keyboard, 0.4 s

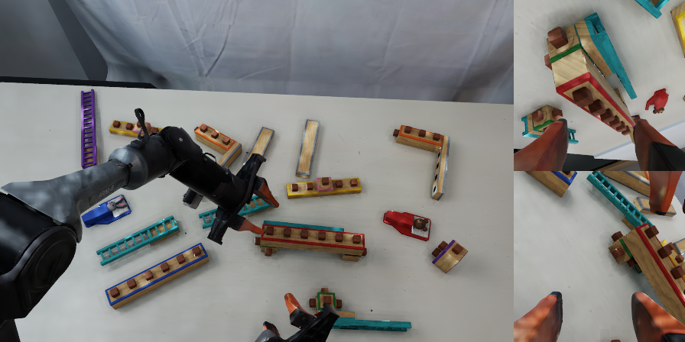R 38 668 165, -27 53 81, 60 -56 57, 44. L 12 645 334, 66 75 -10, 46 -29 84, 45. Camera 758, 0 83 55, 100 0 0

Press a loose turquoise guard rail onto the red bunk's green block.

L> a2 r8 w11 i16 e20 j2
